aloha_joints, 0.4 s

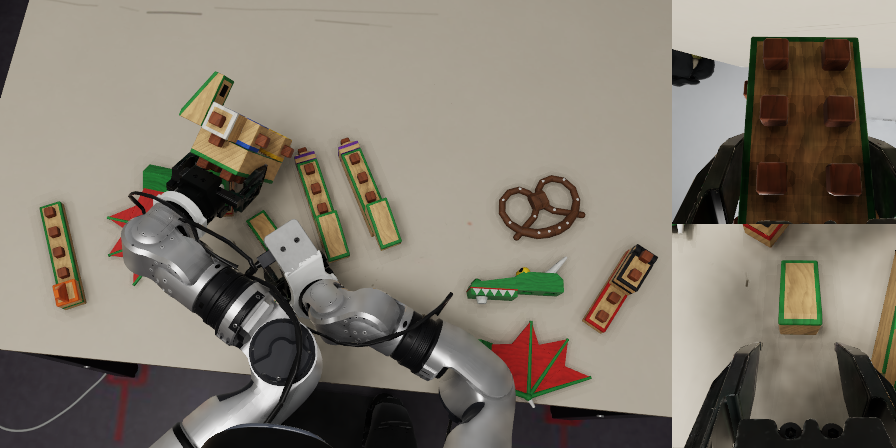R joints -63 -23 55 -1 81 44 -38, 315 61 55, 56 46 -69, 64 -77 0, 45. L joints -108 -23 105 -12 -66 -6 85, 401 119 186, 81 -39 -43, 40 91 -6, 63. Camera 99 -30 919, 30 3 -95, 9 -100 0
[-1.892, -0.404, 1.833, -0.214, -1.144, -0.110, 1.483, 0.78, -1.091, -0.398, 0.954, -0.017, 1.414, 0.771, -0.657, 0.55]

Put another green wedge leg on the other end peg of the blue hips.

[-1.896, -0.395, 1.831, -0.214, -1.162, -0.100, 1.471, 0.27, -1.104, -0.380, 0.954, 0.045, 1.408, 0.765, -0.630, 0.55]
